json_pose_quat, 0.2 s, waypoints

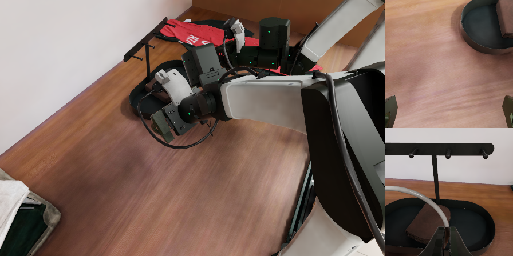R 383 -223 158, 98 8 -17, 8 -100 1, 4. L 363 39 136, 69 -17 -71, -25 -97 -1, 95. Camera 98 427 600, 32 -60 -73, -88 -47 0
{"right": {"position": [0.383, -0.223, 0.158], "rotation": [0.023, -0.765, -0.033, -0.643], "gripper": 0.004}, "left": {"position": [0.363, 0.039, 0.136], "rotation": [0.041, 0.917, -0.118, 0.380], "gripper": 0.095}}

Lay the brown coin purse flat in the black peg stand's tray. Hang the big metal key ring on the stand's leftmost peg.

{"right": {"position": [0.402, -0.199, 0.166], "rotation": [0.019, -0.753, -0.016, -0.657], "gripper": 0.000}, "left": {"position": [0.346, 0.067, 0.143], "rotation": [0.047, 0.911, -0.120, 0.391], "gripper": 0.096}}
